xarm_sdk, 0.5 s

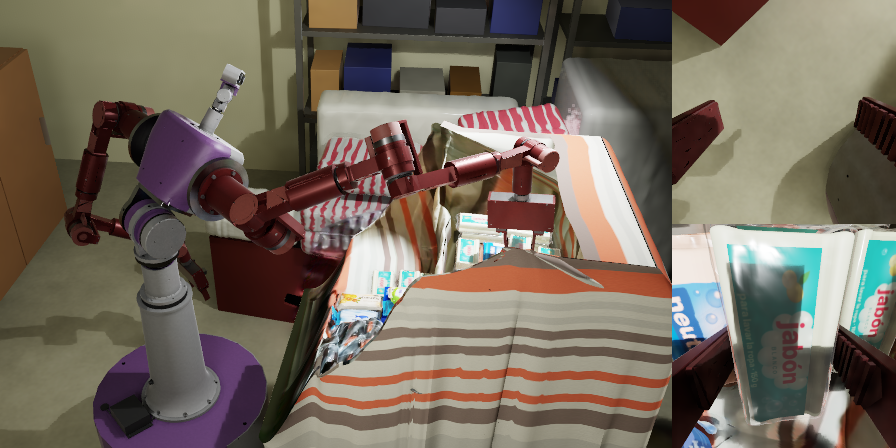R 675 -724 45, 6 -9 -99, 57 -82 11, 58. L 304 398 -616, 24 0 -97, -2 -100 0, 92. Base. Head -43 35. Camera -644 -1592 1156, 52 64 -56, 78 -63 0
right.set_servo_cartesian([675.2, -723.5, 44.6, 174.0, 0.0, 34.7])
right.set_gripper_position(533)
left.set_servo_cartesian([304.2, 397.6, -616.3, -179.8, -13.9, -1.0])
left.set_gripper_position(850)
base.move(0.0, 0.0, 0.0)
head.move(-42.9, 34.9)

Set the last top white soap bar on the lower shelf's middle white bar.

right.set_servo_cartesian([673.0, -723.7, 72.9, 173.7, 0.3, 34.5])
right.set_gripper_position(156)
left.set_servo_cartesian([304.4, 397.6, -616.2, -179.8, -14.0, -1.0])
head.move(-42.8, 34.9)
